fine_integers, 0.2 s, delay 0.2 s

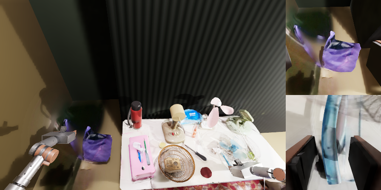R 495 -607 23, 45 13 -88, 26 -96 -1, 31. L 661 458 163, 75 1 -67, 0 -100 -1, 72. Base. Camera 149 -1 939, 75 -2 -66, -1 -100 2
49460,-60720,2283,-29556,-3941,-7335,3117,66063,45804,16324,-28565,35,-12802,7169,0,0,0

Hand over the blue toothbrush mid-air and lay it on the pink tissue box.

49393,-60726,2180,-29566,-3940,-7320,1287,66058,45818,16317,-28561,33,-12807,7169,-1,0,-6
